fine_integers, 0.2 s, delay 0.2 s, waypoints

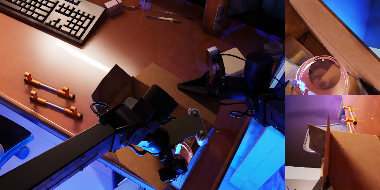R 467 -70 132, 8 99 -8, 14 -9 -99, 3. L 300 -54 119, 9 -51 -86, -97 -25 4, 78. Camera -5 6 874, 52 3 -86, 2 -100 -2
46716,-7015,13187,-16513,-565,-1805,282,29993,-5422,11919,21612,-16559,5627,7829

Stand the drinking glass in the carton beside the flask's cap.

46761,-7063,13165,-16531,-490,-1862,0,30647,-4850,15282,21797,-16711,5566,3992
